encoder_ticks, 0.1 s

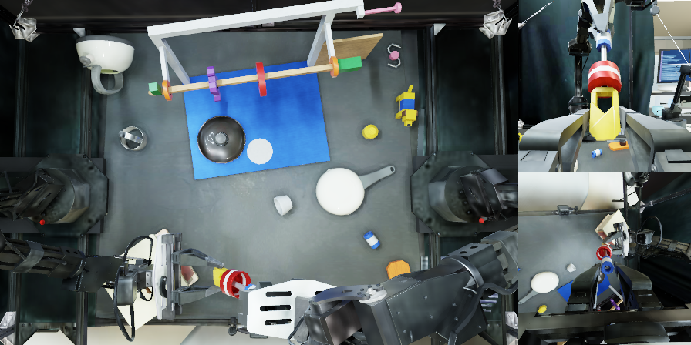R joints 17 4 -22 1 75 -66, -143 -5 359, -17 51 -84, 14 86 49, 23. L joints -38 7 54 144 87 -162, -146 69 244, 0 -94 34, -100 0 -1, 32. Camera 3 -10 870, 6 1 -100, 0 -100 -1
2242,2088,1793,2055,2902,1295,23,1616,2128,2660,3688,3037,205,32

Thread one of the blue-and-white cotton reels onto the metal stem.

2240,2104,1799,2056,2890,1291,10,1616,2128,2660,3688,3037,205,20
